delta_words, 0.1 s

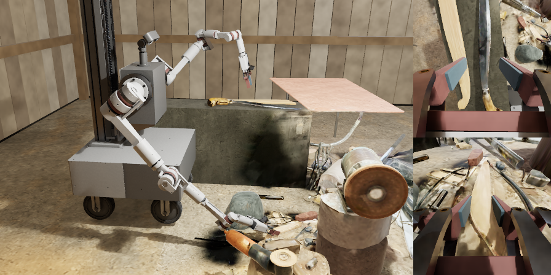R 350 1094 1595, 73 53 43, 50 0 -86, 36. L 266 466 2220, 26 97 0, -27 7 -96, 59. Camera 1114, 0 34 94, 100 0 0

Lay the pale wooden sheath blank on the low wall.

R left 1 up 13 away 1 tipaway 0 close 36 L open 1
